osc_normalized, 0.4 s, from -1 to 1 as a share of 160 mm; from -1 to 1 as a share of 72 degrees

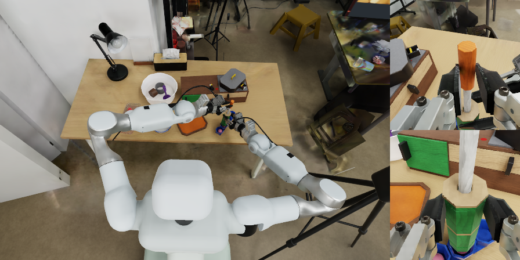R 593 -210 139, 82 44 -37, 47 -88 -1, 38. L 578 -212 256, 46 -79 -41, -88 -47 -8, 16. Camera -146 -24 1243, 50 -1 -87, 2 -100 2

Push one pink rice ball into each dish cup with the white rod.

[0.002, 0.002, 0.001, 0.000, 0.000, 0.000, 1.00, 0.002, 0.004, 0.007, -0.003, -0.002, 0.001, 1.00]
